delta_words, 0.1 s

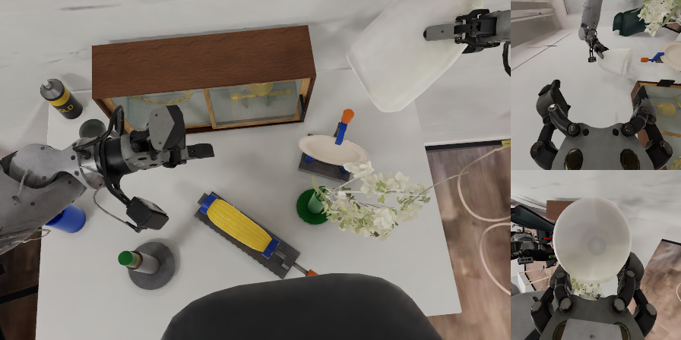R 292 574 391, -64 69 34, 76 54 35, 88. L -76 585 223, 97 -18 17, 18 98 5, 120. Camera 975, 0 96 28, 100 0 0

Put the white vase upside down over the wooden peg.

R left 19 up 14 near 13 tipnear 1 ccw 1 tipleft 4 close 40 L left 1 up 1 away 1 tipaway 0
